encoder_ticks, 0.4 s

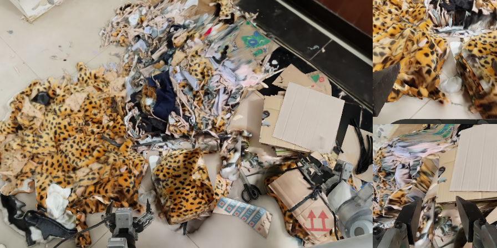R joints -114 72 47 116 54 -13 -7, 318 -332 236, 86 10 -50, -19 -85 -49, 43. L joints 114 -72 -29 -122 -11 15 -2, 300 216 211, 80 -12 -59, -16 -99 -2, 101. Camera 119 82 1181, 37 -8 -93, -20 -98 0
752,2864,2588,3371,2664,1896,1969,43,3348,1226,1712,661,1926,2218,2021,101

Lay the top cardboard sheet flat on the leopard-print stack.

770,2854,2644,3330,2821,1860,1961,43,3348,1226,1712,661,1926,2218,2021,101
